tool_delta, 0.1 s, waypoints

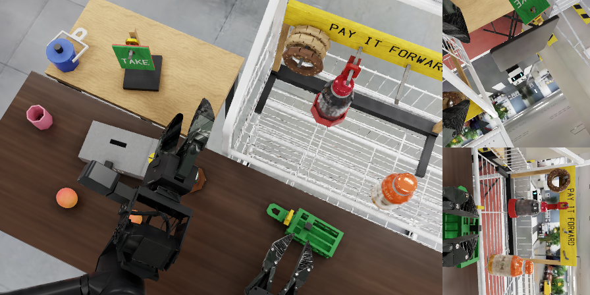R 146 915 92, 48 17 86, 87 1 -49, 28. L -46 764 312, 25 15 96, 54 -84 -1, 85. Camera 985, 0 96 29, 100 0 0

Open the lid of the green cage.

R497504503498499499501 L500500500499500501501
